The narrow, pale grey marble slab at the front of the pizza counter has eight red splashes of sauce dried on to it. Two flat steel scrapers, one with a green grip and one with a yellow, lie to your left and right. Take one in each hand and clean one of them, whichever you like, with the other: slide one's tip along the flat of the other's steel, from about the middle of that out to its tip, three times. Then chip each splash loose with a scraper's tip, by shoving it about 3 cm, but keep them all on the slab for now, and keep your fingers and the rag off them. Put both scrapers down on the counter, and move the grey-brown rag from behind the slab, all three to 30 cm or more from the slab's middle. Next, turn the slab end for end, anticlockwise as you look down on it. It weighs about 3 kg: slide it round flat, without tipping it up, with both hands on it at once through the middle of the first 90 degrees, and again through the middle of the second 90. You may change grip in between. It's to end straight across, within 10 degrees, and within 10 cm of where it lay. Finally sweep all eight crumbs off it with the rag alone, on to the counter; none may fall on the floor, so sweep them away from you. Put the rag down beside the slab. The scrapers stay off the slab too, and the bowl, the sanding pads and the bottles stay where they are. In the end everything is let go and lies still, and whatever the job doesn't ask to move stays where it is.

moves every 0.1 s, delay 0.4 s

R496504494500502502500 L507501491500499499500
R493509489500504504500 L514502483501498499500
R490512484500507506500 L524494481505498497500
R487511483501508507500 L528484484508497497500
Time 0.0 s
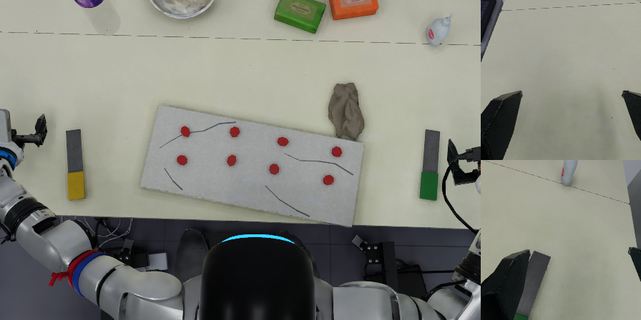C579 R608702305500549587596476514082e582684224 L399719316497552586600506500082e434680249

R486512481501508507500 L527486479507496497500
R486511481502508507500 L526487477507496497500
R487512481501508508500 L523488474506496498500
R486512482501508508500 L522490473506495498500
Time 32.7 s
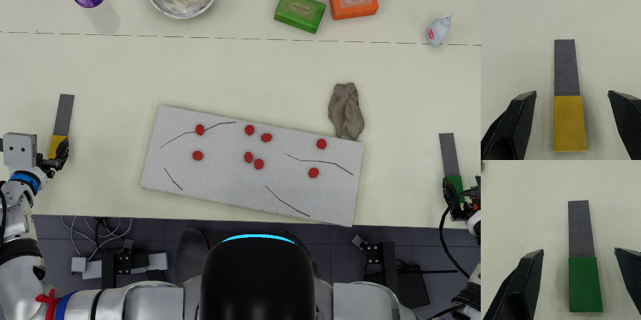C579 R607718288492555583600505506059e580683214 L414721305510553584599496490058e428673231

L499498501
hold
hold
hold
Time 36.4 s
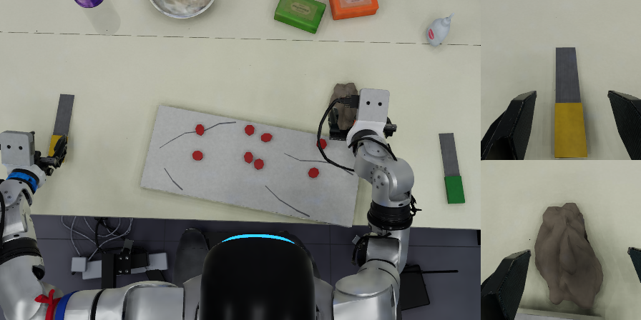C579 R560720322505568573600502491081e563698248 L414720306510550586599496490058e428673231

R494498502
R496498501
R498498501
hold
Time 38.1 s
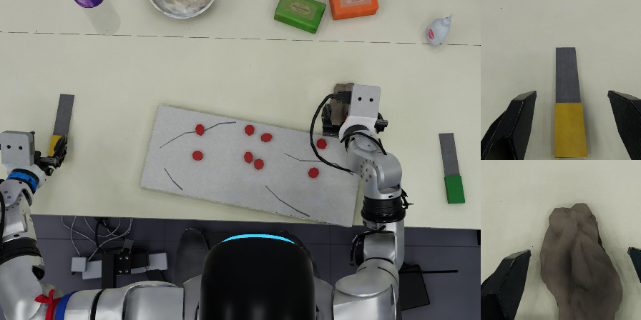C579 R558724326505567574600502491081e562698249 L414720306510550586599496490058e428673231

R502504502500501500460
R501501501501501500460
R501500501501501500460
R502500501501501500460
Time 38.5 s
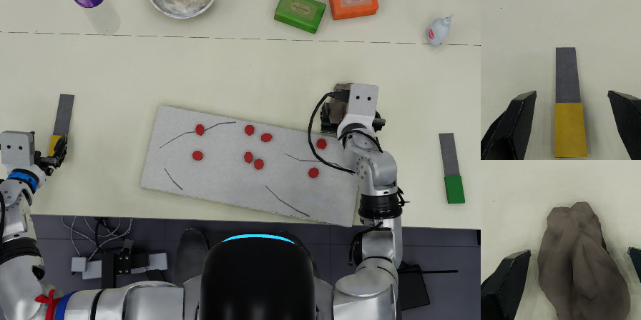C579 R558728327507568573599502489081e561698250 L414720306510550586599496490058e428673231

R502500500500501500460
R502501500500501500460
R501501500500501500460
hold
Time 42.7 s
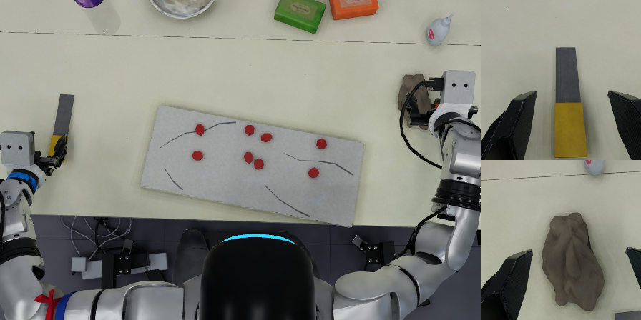C579 R595715328503568573600501495078e579679251 L414720306510550586599496490058e428673231

hold
hold
hold
hold
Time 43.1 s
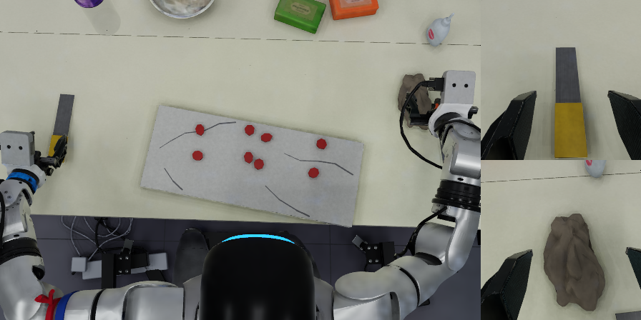C579 R594715328503567574600502495078e579679251 L414720306510550586599496490058e428673231

hold
R493501491500497500460 L509500504499503501460
R485502483500495501460 L518501508498506501460
R475499476501491501460 L528502511496509502460
R470495475503490501460 L532504511494511503475
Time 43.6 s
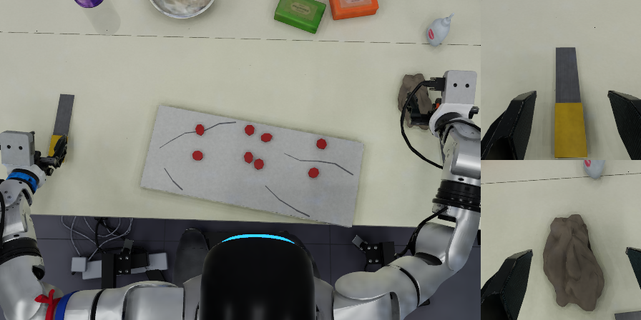C579 R595714328503567574600502495078e580679250 L414720306510550586599496490058e428673231

R469494473503489500467 L534504511494512504490
R478493485504492500484 L522505506495508503500
R477494484503492501500 L522505506495508503500
R476497478503492501500 L526504509495509503500
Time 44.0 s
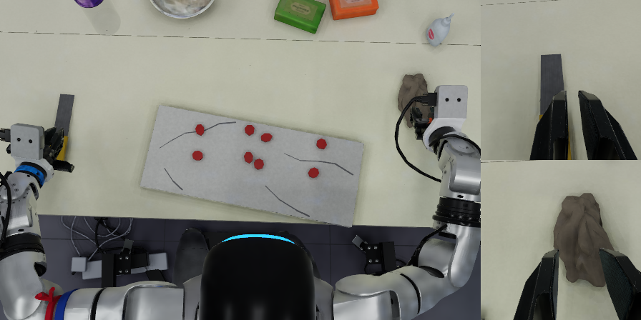C579 R590717321498569573600503501024e581682243 L420719309516552584599497483005e428673233

R471499471502490501500 L532503512494511503500
R480496483503493501500 L522505506495508502500
R480495483503493501500 L523507505494508502500
R477498477502492501500 L527506507495510503500
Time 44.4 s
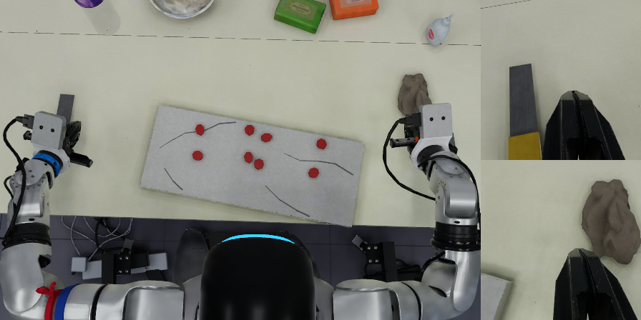C579 R582716314491567574599502510000e582683235 L428720311522556580597499474000e428672235

R472500470502490501500 L534505511494512503500
R480497482503493501500 L523506505495508502500
R480497482503493501500 L523506505495508503500
R477499477502492501500 L527505508495510503500
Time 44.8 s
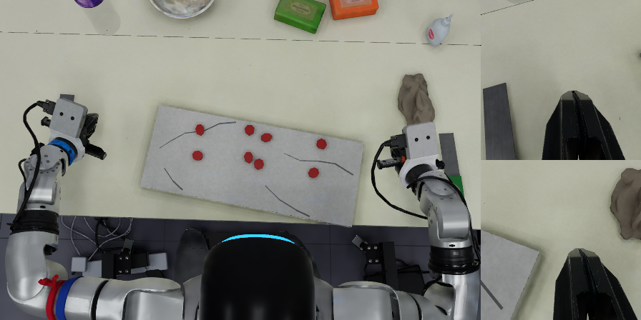C579 R573717305483566573598503520000e582684226 L438720315529560574593502463000e429673240

R472501469501490500500 L534503512495512503500
R481499481502493500500 L522505506495508503500
R481499481502493500500 L520506505495507503500
R479501476502492500500 L525505508495509503500
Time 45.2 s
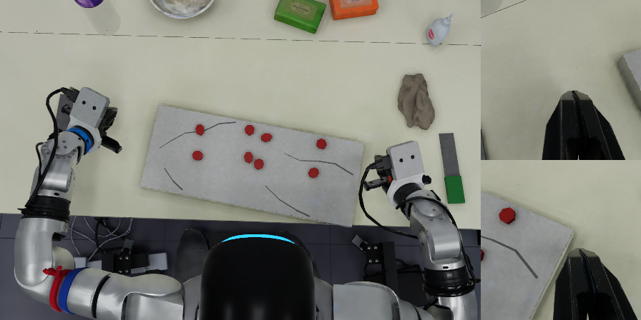C579 R564717297475565572595504529000e581684218 L446720317535565568588502453000e430674245

R473502468502490500500 L532503512495512503500
R480501479502493500500 L520504507495508503500
R479500479502492500500 L520505506495508504500
R476502474501491500500 L525504509495509504500
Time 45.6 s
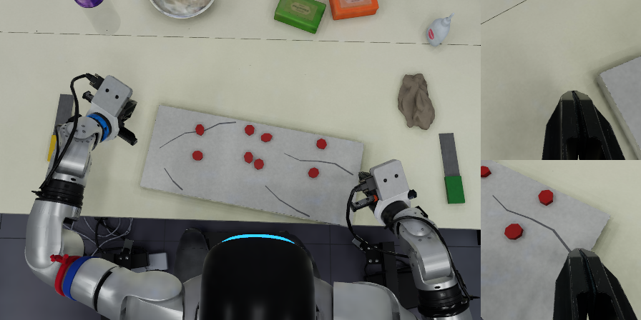C579 R557716290469564570593504537000e579683212 L454721319539568562583503445000e433675250

R471504467500490501500 L533502513495512504500
R479501478501493501500e499485487 L520503508496508503500
R478502478501492501500e500484490 L517506505496508504500
R476504475501491501500 L520507506496510504500
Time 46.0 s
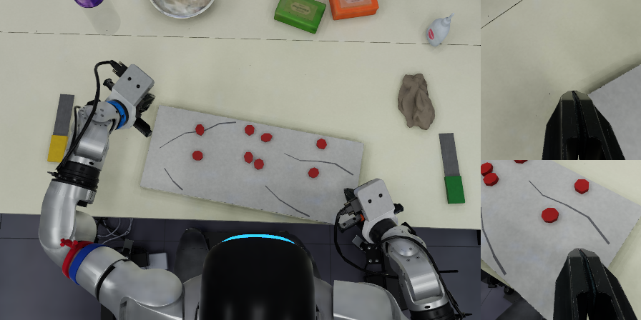C579 R549716282463563569589502546000e577681205 L462721322544572554576502436000e437675257

R474505473501491502500 L525506508497512504500
R481503481501494501500 L514504505498508503500
R485509489500493502500 L509509501498508503500
R488514493500493502500e504504507 L508511500497510503500
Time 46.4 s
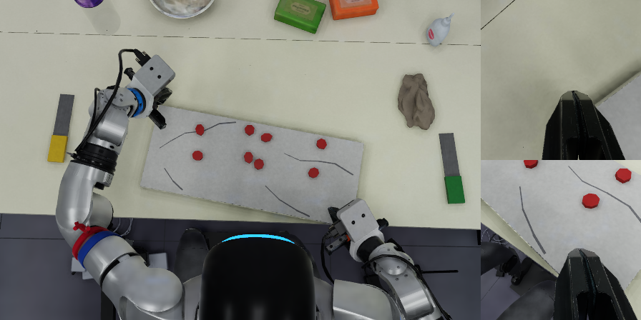C579 R540718272455563563582502556000e576675199 L471723325547577544568500427000e443675265

R490518493499493501500e505505509 L509512501498511503500
R491517492498494501500 L506510501498509503500
R493513493498496501500 L505507500499507503500
R494511493498497501500 L505504501500506502500
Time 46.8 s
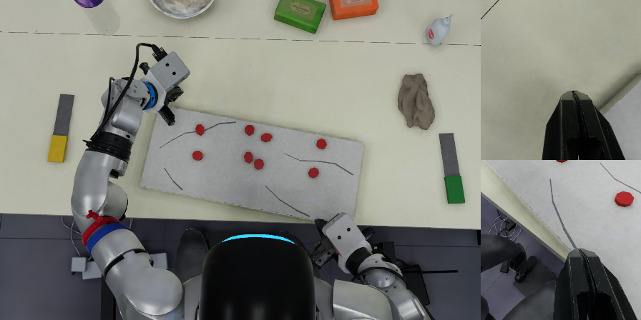C579 R534720268449561561577500564000e575673198 L476726325549580536560499420000e449675269

R494510493498497502500 L506504501500506502500
R494510495498497502500 L507504501500506502500
R494510495498497502500 L506503501499506502500
R494510494498497501500 L506503501499506502500
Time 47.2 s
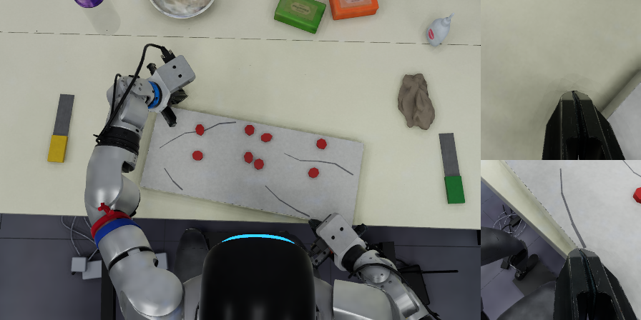C579 R532724267445561558572500569000e577676201 L476730324550582529554497416000e453676271

R496507494 L505501501500505502500
R496504494 L503499501501503502500
R496502494 L504497502501503501500
R496502494 L505498501
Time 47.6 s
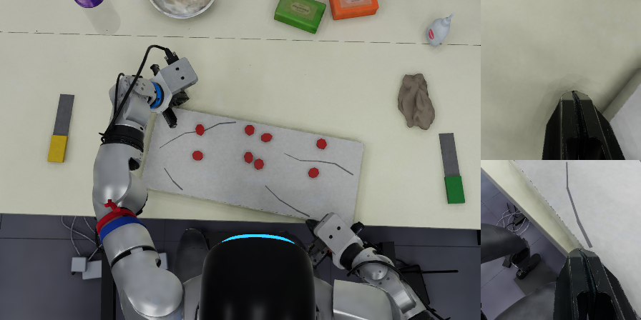C579 R531727268443560556570500572000e577677202 L477732324550583526551496414000e456676273

R496502494 L504498501
R496502494 L505497502501503501500
R497501495 L505497502
R498500497 L502499501
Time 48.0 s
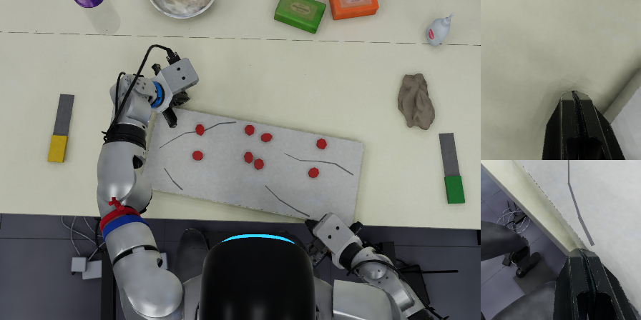C579 R531728267442561555569500573000e577678203 L477733324550583524549496413000e458676273

hold
hold
hold
hold
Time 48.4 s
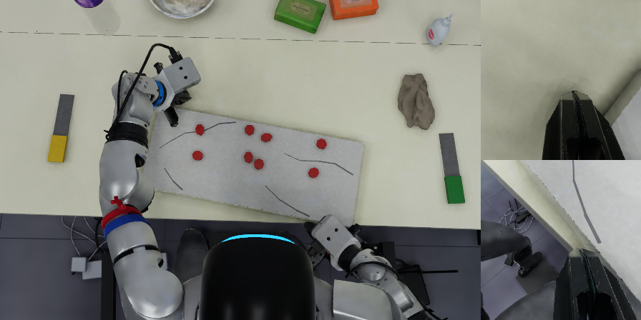C579 R530728266442561554569501572000e576678202 L478732324550583524547497412000e458676274

hold
R501500506 L500499494
R502501511 L499499488
R506501517 L499499487500502499500
R510502519498502500500 L501498491500503497500
R514501526499504498500 L495500490500504497500
R517499533500505497500 L491501489500506496500
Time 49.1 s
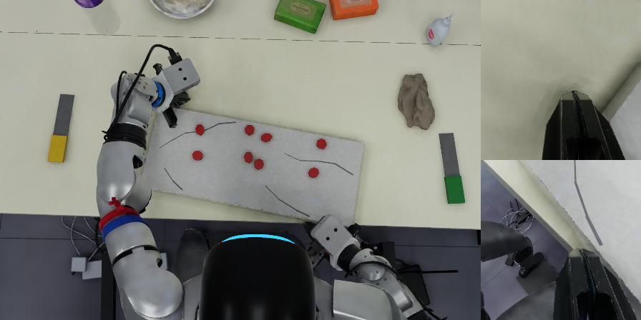C579 R530728267441560554568501573000e577679203 L476733323549584523546498411000e457676273

R517498535500504498500 L491500485500512495500
R517498535500504498500 L490500482501517495500
R518497536500505498500 L488500476502511495500
R518497536500504497500 L488500471502503494500
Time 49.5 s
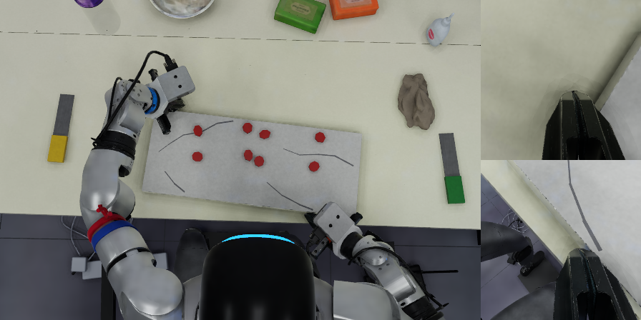C579 R531729271440562551567504574000e578681207 L474732320549584523544499410000e451676270

R517497534500504497500 L495499464501498492500
R515498531499503498500 L504498462501498490500
R512498529498503498500 L508497460501498490500
R510498528498502498500 L510496459501498489500
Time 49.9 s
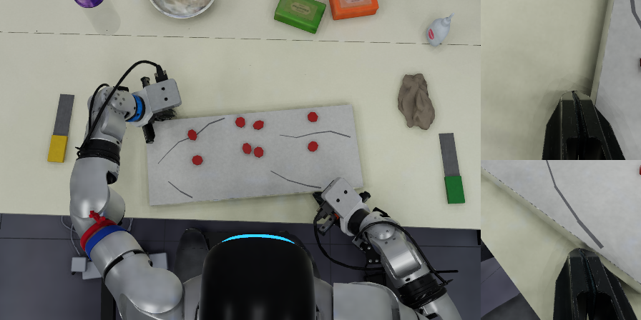C579 R536730281443564551569504572000e579685215 L469732315556581516529499404000e447677267

R507498528498502498500 L513496460502498489500
R506498528498502498500 L515495462502498489500
R503498529499502498500 L516494465503498490500
R500498529499502499500 L517494465503499490500
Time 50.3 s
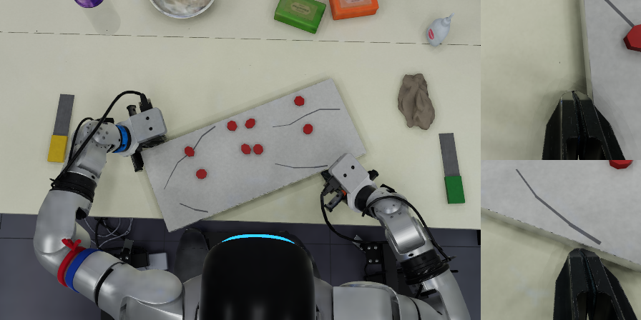C579 R540729293446567551571503571000e580686225 L465733301560577521533499406000e434675253

R498497529499501499500 L519493466503500490500
R497496529499500498500 L521494467503501490500
R495496529500499498500 L523493470503502491500
R493496529500498498500 L523494471502503492500
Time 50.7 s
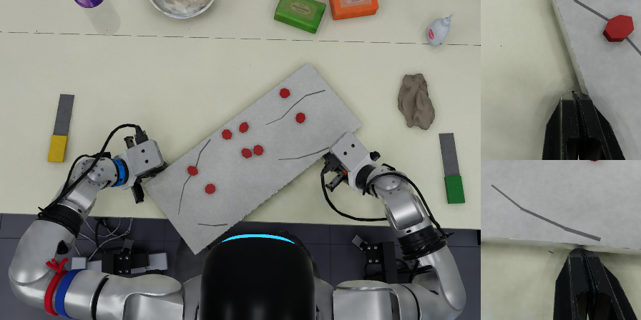C579 R542730301448570549571503570000e579687235 L467733287565572524537498407000e429671242

R490495529 L524495471502503493500
R488495529500498499500 L526497470501504493500
R485494528500497499500 L528497471501505493500
R483494527500497499500 L529497471501505493500
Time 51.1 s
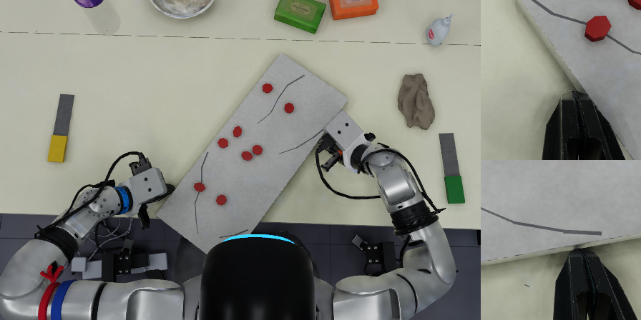C579 R540730310449573546570504571000e576687244 L471732276571566526536498407000e427666236

R481494525500496500500 L530497472501505494500
R480493524500496500500 L532497473500505494500
R478493522501495500500 L534498475499505495500
R476493520501495500500 L534498476499505496500
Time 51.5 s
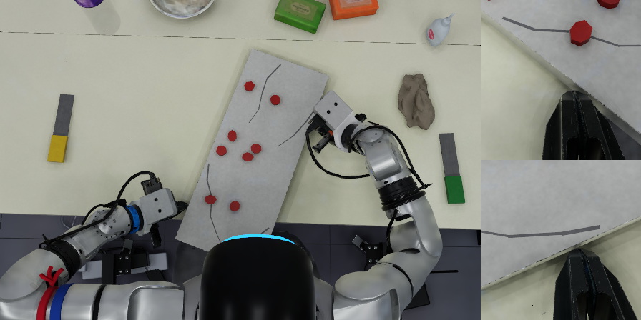C579 R536731318450575543568503573000e572687254 L478732267575561526534498406000e427665234

R474493518501494500500 L534499478499505497500
R473493516500493500500 L534499480499505497500
R473493513500493500500 L535498482498505497500
R473494511500493500500 L534498483498504498500
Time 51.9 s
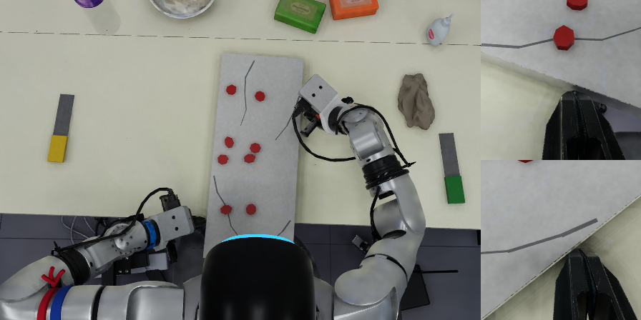C579 R530731325451577540565503576000e565685263 L488731260579557523528498404000e427667233

R472494507500493500500 L534498484499504498500e509529497
R472493505500493500500 L534499485499505498500e512531498
R470494501500493500500 L534499487499505499500
R469494499499493500500 L533499489499505499500
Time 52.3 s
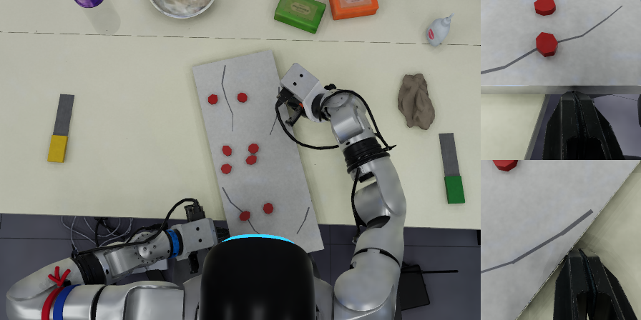C579 R523731329450578536561502580000e558682268 L497731255581555518523498403000e428673232

R469494496499492500500 L533499491498504499500
R470494494499492500500 L532499492498504499500
R471494492500491500500 L531499495498504500500
R471495490499491500500 L530500498499504500500
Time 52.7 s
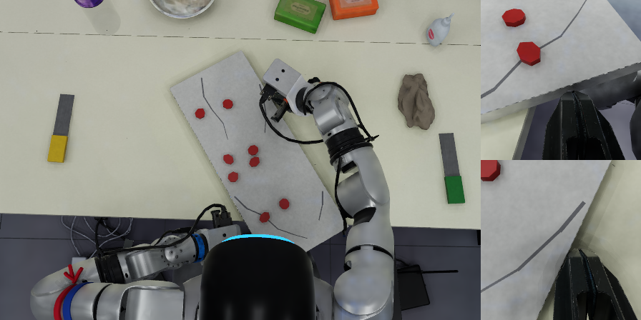C579 R514731331449580532555501584000e550680272 L511731252583554513517498401000e433685234

R471495488499490500500 L529501501499504500500
R471495487499490499500 L528502504498503500500
R472496486499490499500 L526502507498502500500
R473496485499490499500 L524502510498502500500
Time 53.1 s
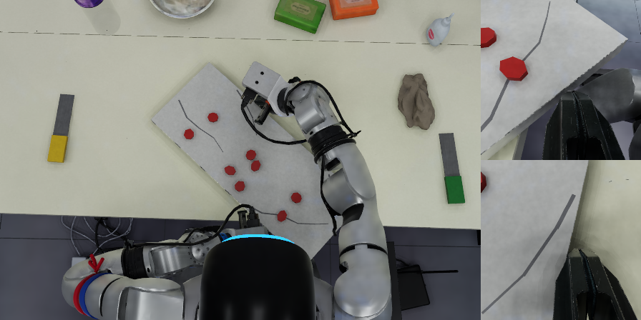C579 R505732329447581527547501588000e544679273 L522731251584554508510498401000e441695239

R475496486499491500500 L523502515
R475496488499492500500 L522502520
R477496491499496500500 L519501523499496501500
R480496495 L515501526499495501500
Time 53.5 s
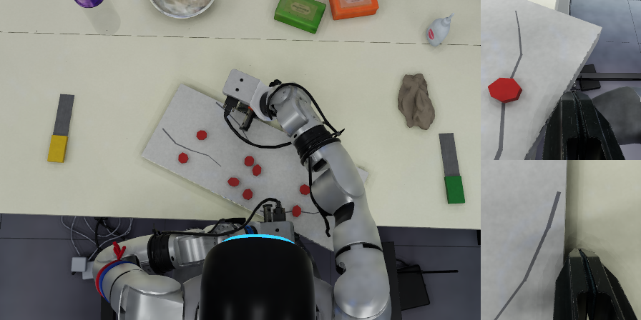C579 R497732325446582521538501592000e540679274 L532731253585553503505498400000e451701245

R484496499499503500500 L511501527499494502500
R486496501499505500500 L509502527499494501500
R494490505499505501500 L501496516499494501500
R501484509499503501500 L495490504500495501500
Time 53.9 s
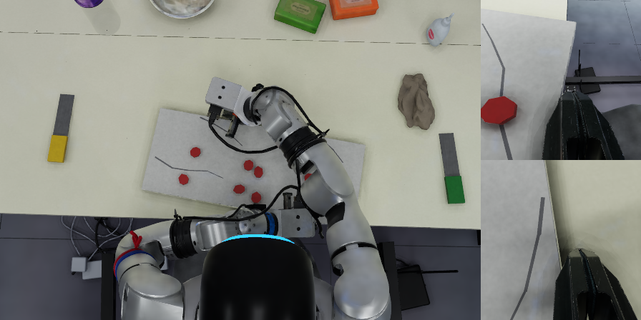C579 R490732321445582517531501595000e536678273 L540731257584554500502497400000e459702251

R502479507 L493487499500496500500
R502477508 L494489499
R499478505 L497491497
R497480503 L499492496
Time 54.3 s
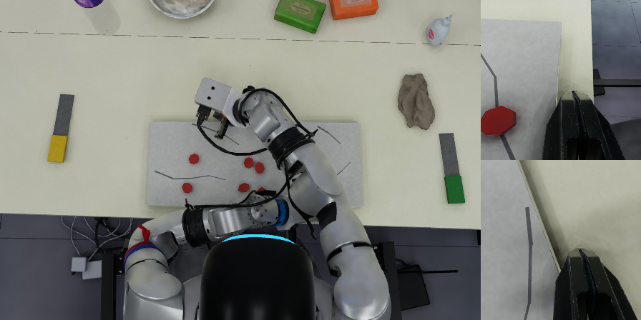C579 R485732321446582518534502594000e531677273 L545731264584554502504496400000e465702254

R498481504 L499492496
R498482504 L499493496
R498482504 L499492496
R498482504 L500492496
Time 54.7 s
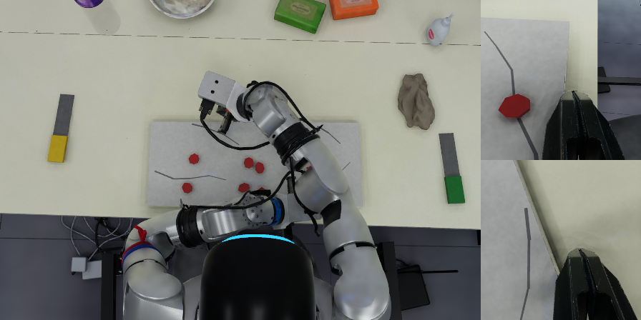C579 R487727322446583517535503594000e534676274 L542728265583556506508499400000e464701254

R497484505 L500494497
R496486505 L501496497
R496488505 L501496497
R497488505 L501496497
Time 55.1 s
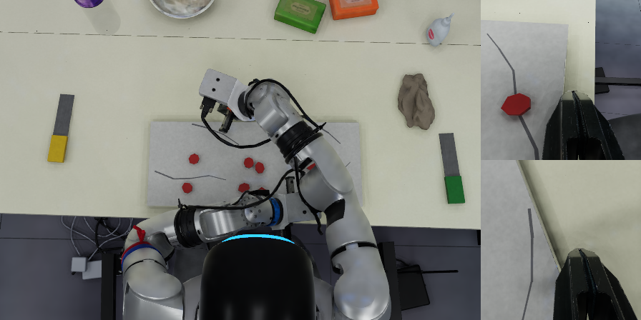C579 R488725321446583517535504594000e535675275 L541727265583556506508498400000e463701255

R497489505 L501496497
R496489505 L501498497
R497492503 L501499498
R499495502
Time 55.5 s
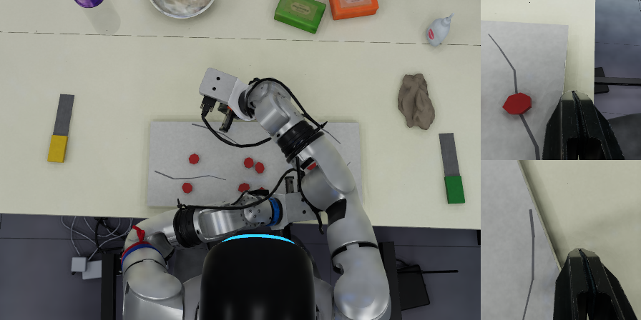C579 R488724321446583516535504594000e536675275 L541726265583556506508498400000e463701255

R499497501
R500498501
hold
hold
